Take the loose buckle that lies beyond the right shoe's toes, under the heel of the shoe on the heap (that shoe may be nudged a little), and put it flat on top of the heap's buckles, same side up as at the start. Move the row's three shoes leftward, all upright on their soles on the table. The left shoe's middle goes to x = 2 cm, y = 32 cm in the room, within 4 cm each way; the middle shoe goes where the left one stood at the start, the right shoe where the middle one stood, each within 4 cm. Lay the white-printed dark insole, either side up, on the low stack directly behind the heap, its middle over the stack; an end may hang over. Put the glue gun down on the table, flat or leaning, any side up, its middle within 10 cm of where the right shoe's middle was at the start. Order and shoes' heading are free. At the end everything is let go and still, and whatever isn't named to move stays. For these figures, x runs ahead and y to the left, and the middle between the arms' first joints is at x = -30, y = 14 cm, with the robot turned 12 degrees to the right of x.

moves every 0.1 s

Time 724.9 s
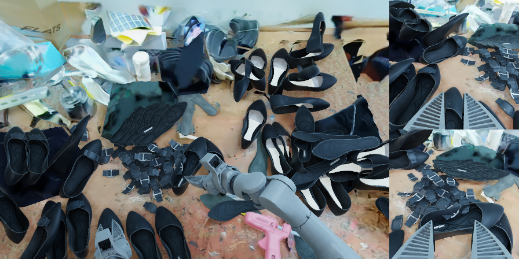C561 R501789368450572547564494577068e588744273 L426792325470565570592501539030e428740184

R570494489500482493484e571423480
R571501486499482492484
R568508483498482493493
R565512483497482494500
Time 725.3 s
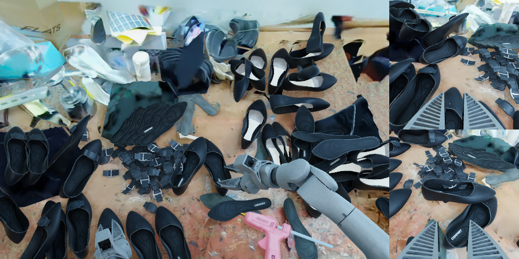C561 R528789362445578531540492591051e608720265 L426792325470565570592501539030e428740184

R562519481497482494500e507488486
R558520483498483495500e500504491
R553527479496483496500
R553525481497483496500
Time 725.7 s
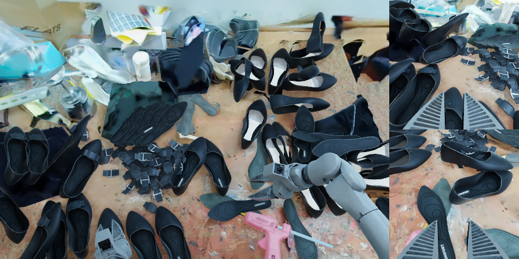C561 R549797355446583515517494598051e609718262 L426792325470565570592501539030e428740184

R548519487498484497500
R545516490499484497500
R532510495500488498500
R521505499501492499500
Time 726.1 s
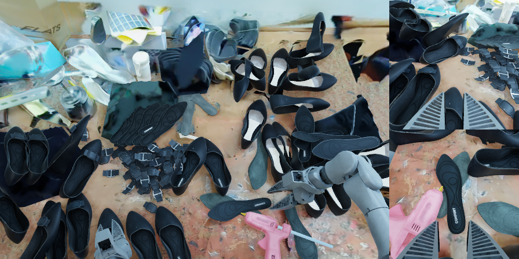C561 R569807348449586498494498600051e607723266 L426792325470565570592501539030e428740184

R511498504502496500500
R504492508
R499495504
R499498502
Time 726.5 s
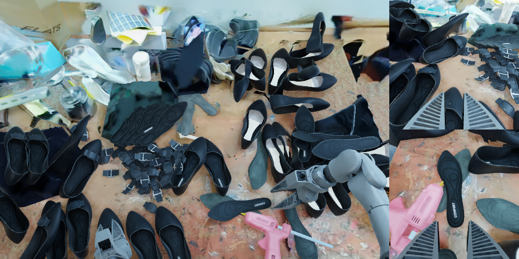C561 R571806349449586499492497600051e607722268 L426792325470565570592501539030e428740184

R499498502
R498497502
R498499500
R499499500
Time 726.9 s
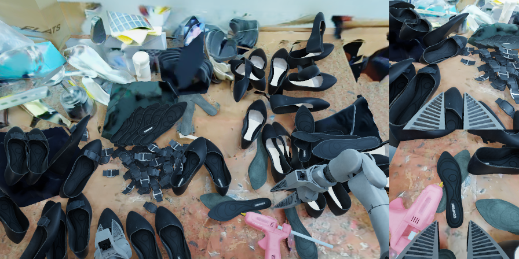C561 R571806349449586499492496600051e607722268 L426792325470565570592501539030e428740184

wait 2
R498509500501501500500
R496518501502502500500
R495526498502503500500
R495529497502503499500
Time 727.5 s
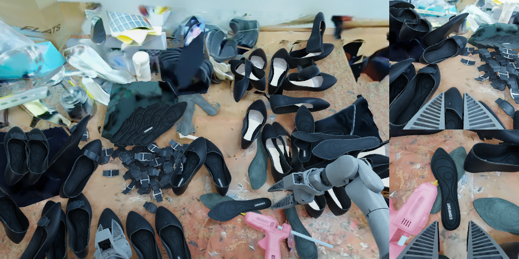C561 R569812351448585504496493600051e607723266 L426792325470565570592501539030e428740184

R494524495
R493517495500501500500
R491512497
R490509496
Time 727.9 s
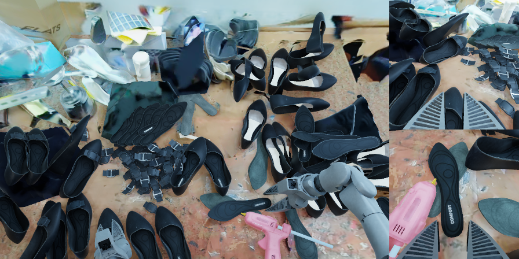C561 R565817350448585506497491600051e607724264 L426792325470565570592501539030e428740184

R494506498500500499495
R499504498500500499495
R502504498499501499489
R503503498499501499489
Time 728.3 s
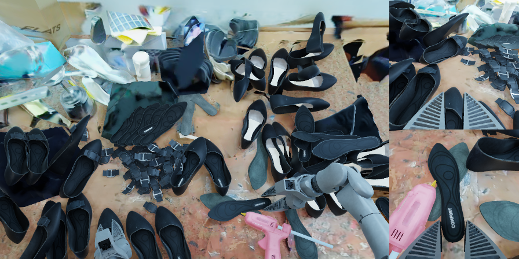C561 R564818350448585506497491600041e607724264 L426792325470565570592501539030e428740184

R502503499500500499489
R502502499500500500489
R502502499500500500489
R501501499499500500489
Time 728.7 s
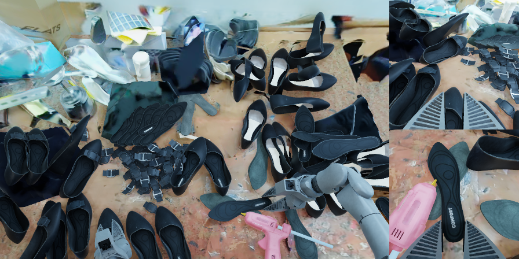C561 R564818349448585506497492600037e607724264 L426792325470565570592501539030e428740184

R500501499500500500495
R500501500500500500495
R501500500500500500495
R501500500500500500505
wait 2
R495489501500502500500
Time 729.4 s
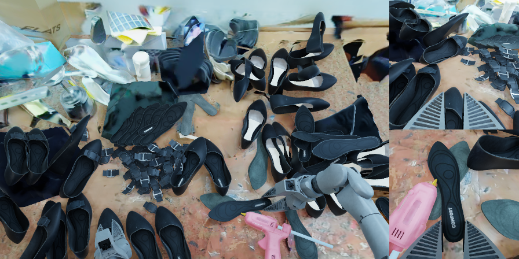C561 R564818349448585505497492600037e607724264 L426792325470565570592501539030e428740184

R491478502500503500500
R486466508501506500500
R484461512501509501500
R480455518501512502500
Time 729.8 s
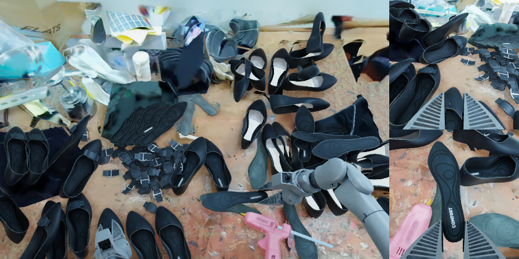C561 R558805353448585512508491599037e610717262 L426792325470565570592501539030e428740184

R476451523501514502500e503487501
R467461530501515502500e496508509
R456480527499516504500
R447486535501516505500
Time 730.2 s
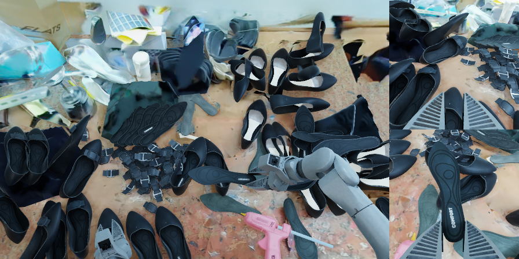C561 R547793362450584522527491596037e609718265 L426792325470565570592501539030e428740184

R445489542502516504500
R443495540501516503500e461547538
R442492542502515504500e454544540
R439493540502515505500
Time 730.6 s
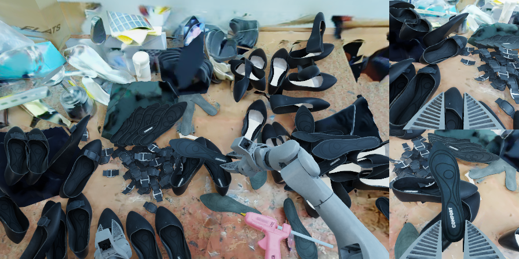C561 R527791379454581535549490586037e595735279 L426792325470565570592501539030e428740184

R441495539502515504500
R441495539502515504500
R441496538501515504500
R439497536501514504500
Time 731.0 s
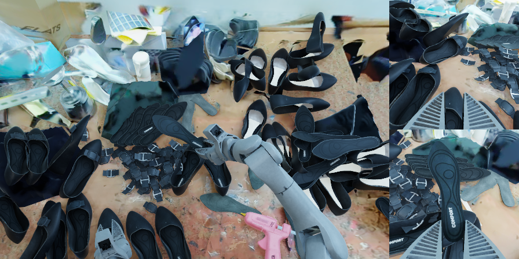C561 R506792393459579547567491574037e572745292 L426792325470565570592501539030e428740184

R443494544502517503500e447493536
R439494546502518503500e429497531
R433494547501518504500e416496525
R429496540501516505500e417492517
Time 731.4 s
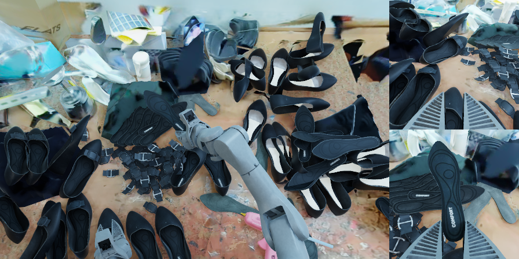C561 R488792411471577557583491554037e549744303 L426792325470565570592501539030e428740184

R434498534501514505500
R449509525500509504500
R462518519500505503500
R475525516
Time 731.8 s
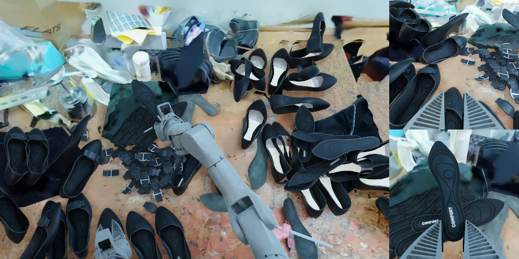C561 R467799422477575562591495541037e526739306 L426792325470565570592501539030e428740184

R481529513
R487526510
R490521508
R493515505
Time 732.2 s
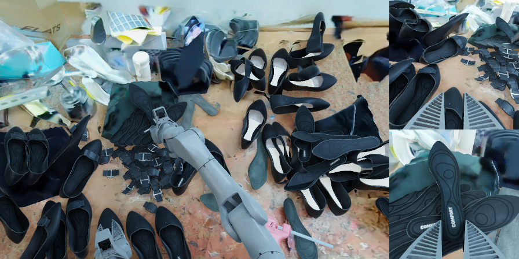C561 R462811426477575562591495541037e522736306 L426792325470565570592501539030e428740184

R497512503
R498505502
R498499501
R497497501
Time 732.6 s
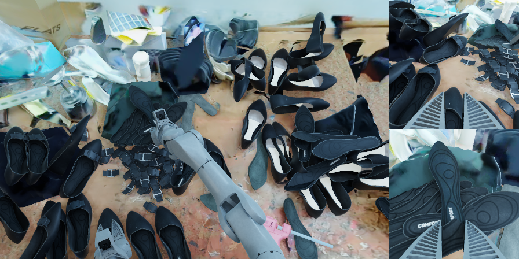C561 R462813426476575562591495541037e521736306 L426792325470565570592501539030e428740184

R497497501
R498497501
R498497501
R498498501
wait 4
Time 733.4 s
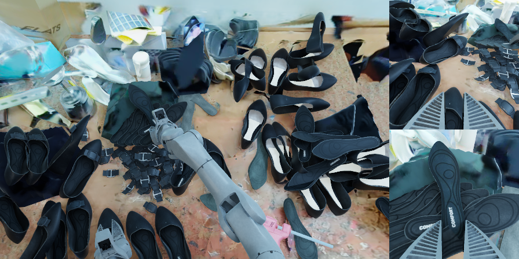C561 R462813426476575562591495541037e521736306 L426792325470565570592501539030e428740184

R500500500500500500523
R500500500500500500523
R500499500500500500514
hold
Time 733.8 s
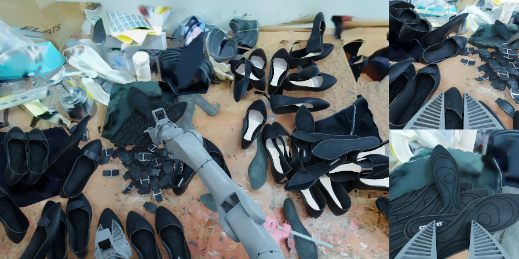C561 R462813426476575562591495541058e521736306 L426792325470565570592501539030e428740184

R503487497
R506475493
R513468487
R517466482
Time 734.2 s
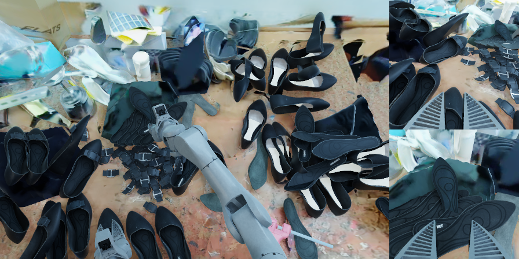C561 R464800423476574563591495541058e526739305 L426792325470565570592501539030e428740184

R529473471499495499500
R539482461498491498500
R551491456497491497500
R552493454497491497500
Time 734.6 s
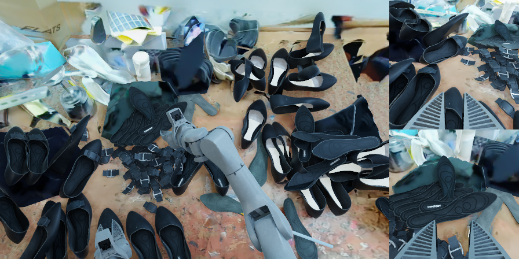C561 R477790408469576557586496552058e542744302 L426792325470565570592501539030e428740184

R553494453497490497500e581499492
R561493458499491495500
R562491462499492496500
R557495456498491497500
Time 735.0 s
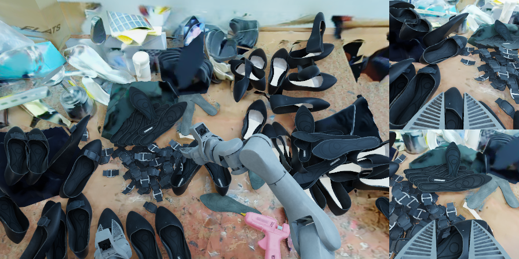C561 R497787390463578550577495564058e572741296 L426792325470565570592501539030e428740184

R557499455498491496500
R556502453498491496500e574463461
R557505456498491497529e572453453
R559508456498491496529
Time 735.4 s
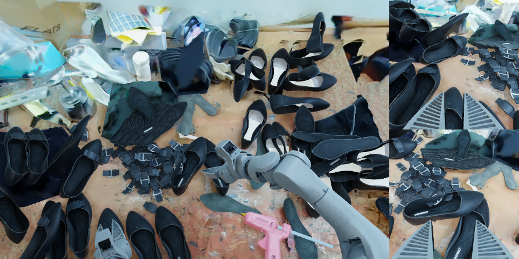C561 R516786371458581542566496575078e598727281 L426792325470565570592501539030e428740184

R557512456498491496515
R555514454498491497500
R555518453498491496500
R552530444495490495500
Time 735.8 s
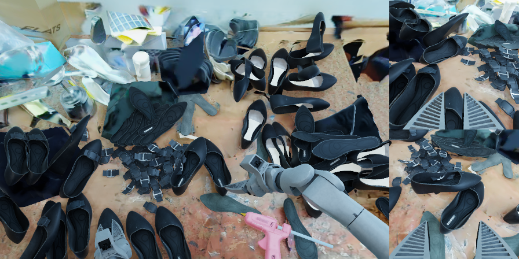C561 R534786361456581539557492582086e611711261 L426792325470565570592501539030e428740184

R555540432493489497500e494536428
R567545419491487497500e490541417
R579547413491488496500e489535411
R587549409490490495500e489522414
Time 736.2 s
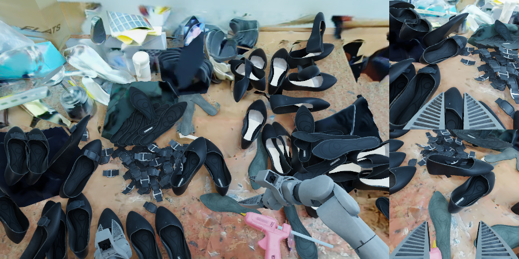C561 R547792347452582531543491590086e609720246 L426792325470565570592501539030e428740184

R574545419490493495500e492509431
R549536438491495497500e495500456
R517517471495498500500
R505504493
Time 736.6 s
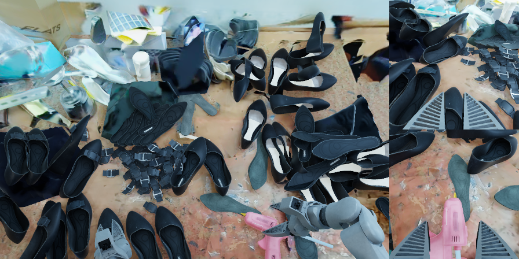C561 R563802329453586521538498593086e607722230 L426792325470565570592501539030e428740184

R503499499
R502499500
R502500500
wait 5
R497510502
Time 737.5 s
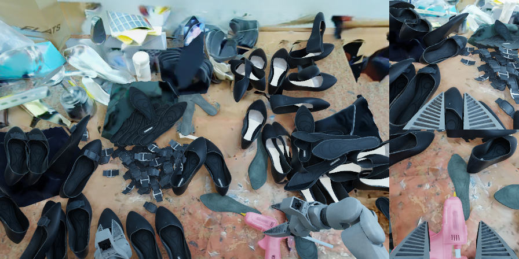C561 R563803329454586521538498592086e607722230 L426792325470565570592501539030e428740184

R493521504501501500500
R490526505
R488525507
R489521508
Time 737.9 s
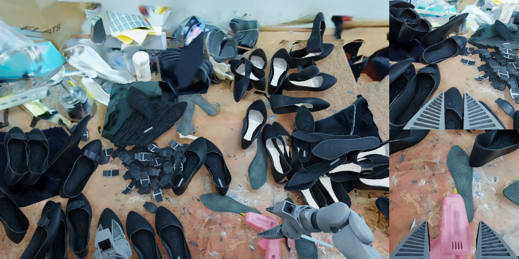C561 R560814330454586522539497592086e607723231 L426792325470565570592501539030e428740184

R490517508
R494508506501500500460e496510504
R497500504501500500460e495511500
R498498502500501500460
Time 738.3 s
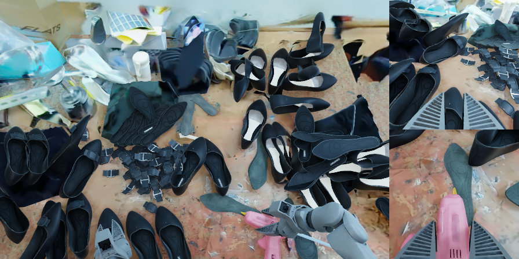C561 R559817332454586523539496592061e606726233 L426792325470565570592501539030e428740184

R497500500499500500460
R498500500500500501460
R498500500500500501460
hold
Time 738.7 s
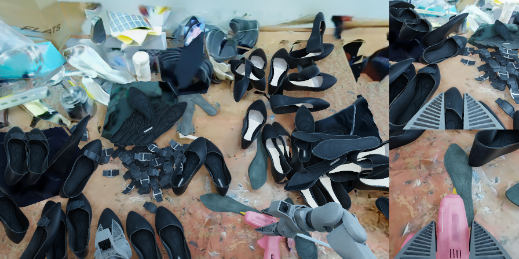C561 R558817332454586523539496592061e606726233 L426792325470565570592501539030e428740184

hold
hold
R498487499
R496475498
R481472500
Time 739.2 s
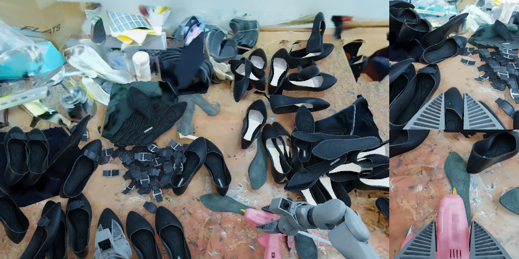C561 R556810332454586523539496592061e607725234 L426792325470565570592501539030e428740184

R466475499499501500490
R452484507500502499490
R442494511501502499490e496515531
R439496514502502499490e490526539
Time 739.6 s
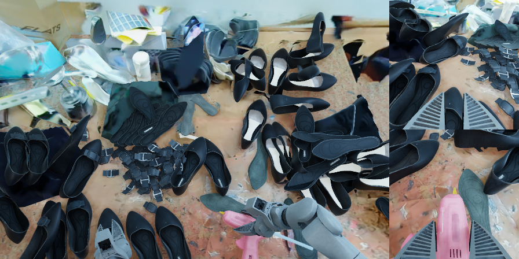C561 R535809329455587520541500591061e605729242 L426792325470565570592501539030e428740184

R437489523504503500490
R439487526505502500490
R438485527505502500490
R448490523504502501490
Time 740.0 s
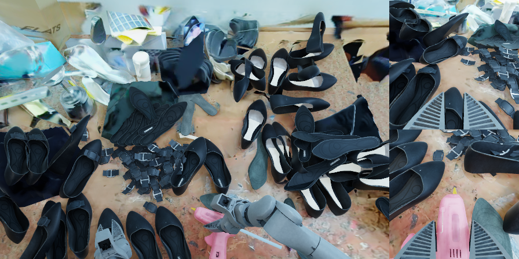C561 R511809333456587523544499590061e595743258 L426792325470565570592501539030e428740184

R458494520504502501490
R475507512503502500490
R487514509
R492519504
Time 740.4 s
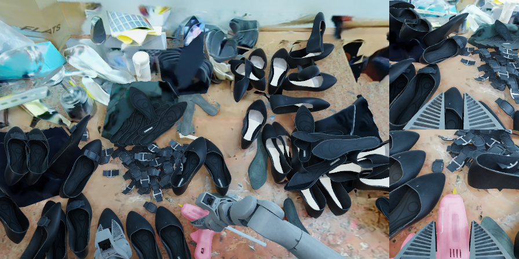C561 R501812336456586525545497589061e589748264 L426792325470565570592501539030e428740184

R494518503e503498499
R497510503e505496501
R501501504
R500499504
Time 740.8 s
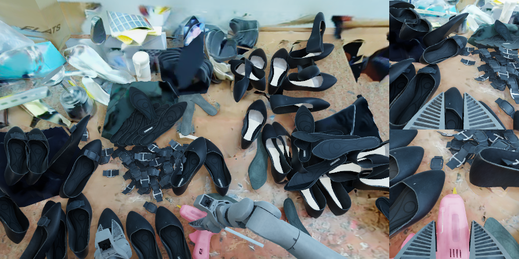C561 R500817337456586526545496589061e589748264 L426792325470565570592501539030e428740184

R499499502
R499499502
R499499502
hold
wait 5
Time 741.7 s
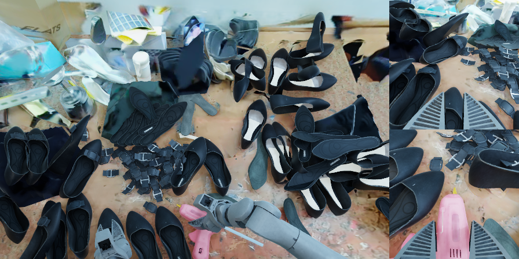C561 R500817337456586526545496589061e589748264 L426792325470565570592501539030e428740184

R500500500500500500519
R500500500500500500519
R503488498500500500517
R506476497e510488508
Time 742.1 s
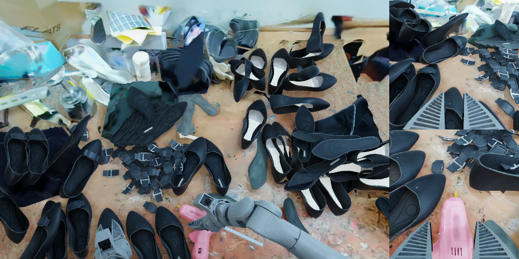C561 R499813336455586525545497589077e590746265 L426792325470565570592501539030e428740184

R513466500500500500500e515481511
R520458507
R522462516506500508500
R523467524510500517500e551442446
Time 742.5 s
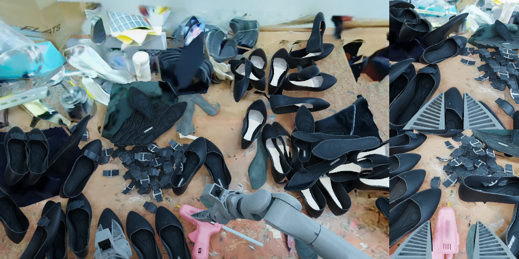C561 R503798340450582529546496589077e597739266 L426792325470565570592501539030e428740184

R529477524510499520500e541448437
R530481522510498520500e519474442
R524492512506498516500e502499457
R516503501502500510500
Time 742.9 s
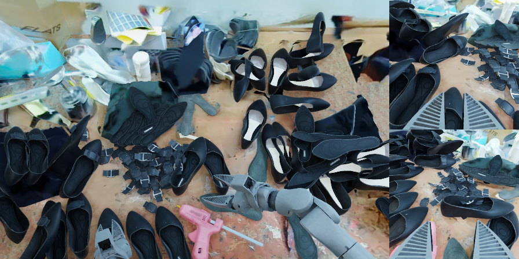C561 R513787352430560539546496589077e606728246 L426792325470565570592501539030e428740184

R507500502501501505500
R503501500
R502502499
R501502499
R501502499
R501501499
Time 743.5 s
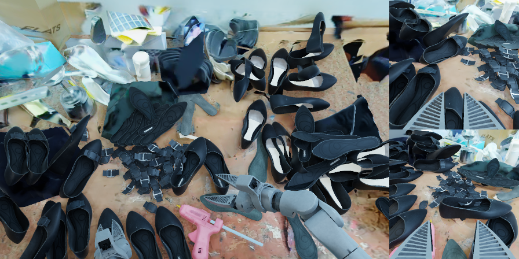C561 R514787352429557540547497588077e605730243 L426792325470565570592501539030e428740184

hold
hold
hold
hold
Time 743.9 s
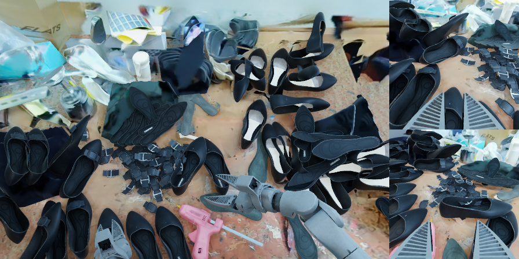C561 R514788352429557540547497588077e605730243 L426792325470565570592501539030e428740184

hold
hold
hold
hold
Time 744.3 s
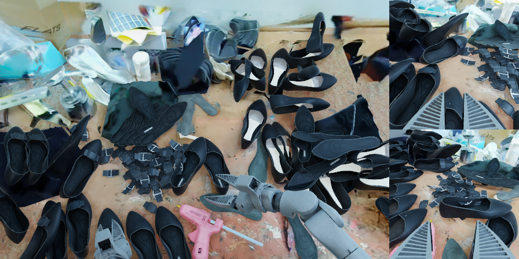C561 R514787352429557540547496588077e605730243 L426792325470565570592501539030e428740184

hold
hold
hold
hold
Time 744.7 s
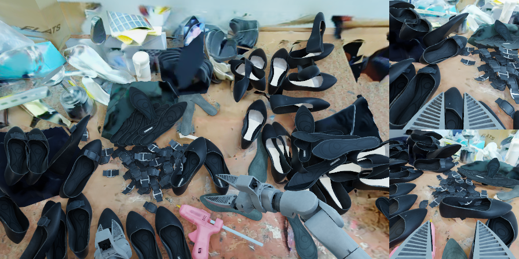C561 R514787352429558540547497588077e605730243 L426792325470565570592501539030e428740184

done
